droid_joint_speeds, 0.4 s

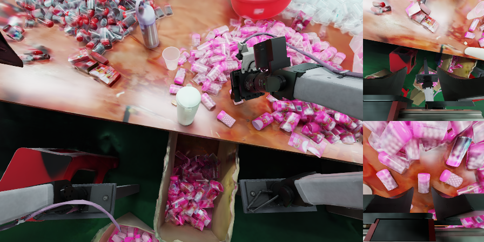R joints 15 92 51 -17 0 0, 340 -227 44, 50 13 -85, 25 -97 0, 52. L joints 10 85 110 -87 6 10, 276 356 310, 48 -2 -88, -3 -100 1, 87. Camera 52 1 558, 34 -2 -94, -3 -100 1

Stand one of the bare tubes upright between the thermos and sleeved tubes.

[0.01, 0.09, 0.18, -0.31, -0.01, 0.01, 0.40, 0.00, 0.00, 0.00, 0.00, 0.00, 0.00, 0.00]
